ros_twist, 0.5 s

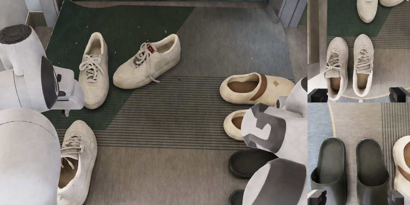R 314 -375 199, -2 2 -100, 100 -7 -2, 76. L 364 239 314, 0 0 -100, 0 -100 0, 76. Camera -170 -31 1133, 57 0 -82, 0 -100 0

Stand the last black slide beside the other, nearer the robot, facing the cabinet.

right_twist: {linear: {x: 0.090, y: 0.004, z: 0.149}, angular: {x: -0.03, y: -0.04, z: 0.00}}
right_gripper: {position: 0.078}
left_twist: {linear: {x: 0.000, y: 0.000, z: 0.000}, angular: {x: 0.00, y: 0.00, z: 0.00}}
left_gripper: {position: 0.078}
